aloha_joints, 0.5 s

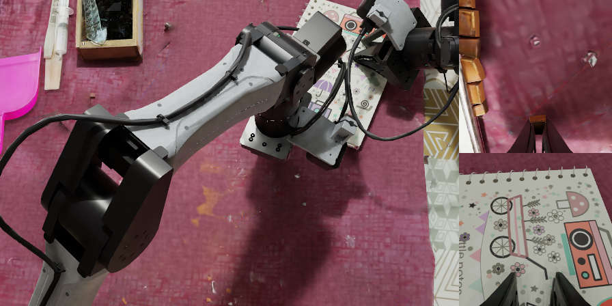R joints 5 124 79 -12 -38 -46, 487 -145 25, 38 64 -67, 87 -49 3, 29. L joints -41 133 108 -65 0 71, 340 -10 17, 1 0 -100, -93 38 -2, 8. Camera 1 -2 840, 36 7 -93, 2 -100 -6
[-0.717, 2.314, 1.883, -1.127, -0.004, 1.245, 0.09, 0.079, 2.168, 1.383, -0.217, -0.655, -0.801, 0.29]

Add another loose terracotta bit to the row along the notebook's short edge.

[-0.710, 2.360, 1.943, -1.155, -0.003, 1.267, 0.00, 0.091, 2.187, 1.339, -0.217, -0.632, -0.811, 0.30]
